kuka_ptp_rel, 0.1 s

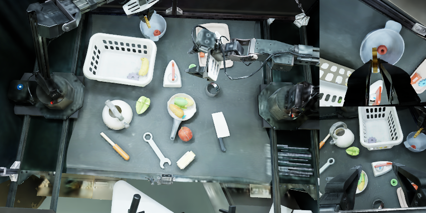R joints -11 -19 28 1 30 -2, 70 -52 262, 12 75 -65, 99 -16 0, 59. L joints 45 24 -9 -1 69 -76, 329 117 107, 5 -8 -100, 49 -87 10, 9. Camera -287 27 1003, 26 2 -97, 5 -100 0

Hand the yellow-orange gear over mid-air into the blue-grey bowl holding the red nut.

R: GRIP(60.2)
L: PTP_REL {A1 0.00, A2 0.25, A3 0.01, A4 0.00, A5 -0.23, A6 0.00}
L: GRIP(0.0)
